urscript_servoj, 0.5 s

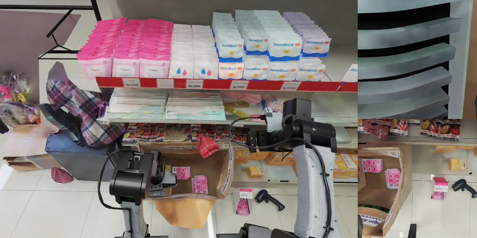R joints -13 77 97 -84 -7 -12, 277 -242 718, 45 2 -89, 2 -100 -2, 98. L joints -7 111 40 -12 6 79, 279 148 332, 11 -12 -99, -99 -8 -10, 98. Camera -59 73 1268, 63 -3 -77, -3 -100 2
servoj([-0.2186, 1.3474, 1.6968, -1.4608, -0.1228, -0.2081]) # right
rq_move(0) # right
servoj([-0.1169, 1.9364, 0.7061, -0.2107, 0.1063, 1.3721]) # left
rq_move(0) # left

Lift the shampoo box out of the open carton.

servoj([-0.1009, 1.9918, 0.7298, -0.1604, 0.1222, 1.3771]) # left
